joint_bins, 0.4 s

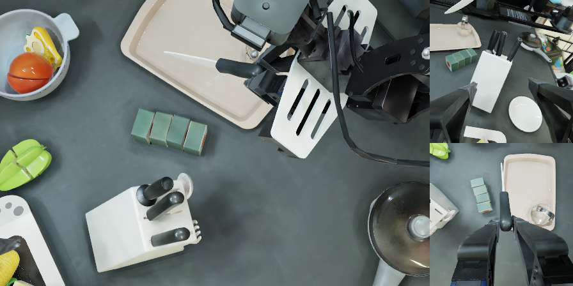R joints 23 -12 26 -39 76 100, -1 -147 199, 55 26 -79, 41 -91 -2, 12. L joints 1 -36 67 29 -13 -42, -19 142 192, -11 -93 -35, -96 1 26, 62. Camera -123 0 738, 17 -13 -98, -61 -79 0

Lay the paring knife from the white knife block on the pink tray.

127 146 136 114 129 169 0 128 128 128 128 128 128 255
